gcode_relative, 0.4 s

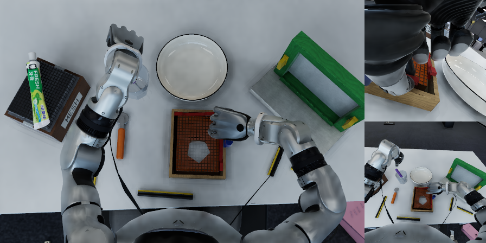R 289 -92 30, 20 9 -98, 0 -100 -10, 7, tips 9 -82 132, 6 -102 132, 13 -74 87, 27 -78 83, 40 -81 75. L 403 130 159, -8 26 -96, 98 -13 -12, 31, tips -5 73 134, -6 118 133, 5 79 82, 19 82 79, 34 82 75. Camera 61 -6 947, 25 1 -97, 4 -100 0

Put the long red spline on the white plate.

T1 G91 G1 X-7.4 Y0.1 Z23.6 A0.2 B-10.9 C0.2 S0.0
T2 G91 G1 X0.0 Y0.0 Z0.0 A0.0 B0.0 C0.0 S35.7
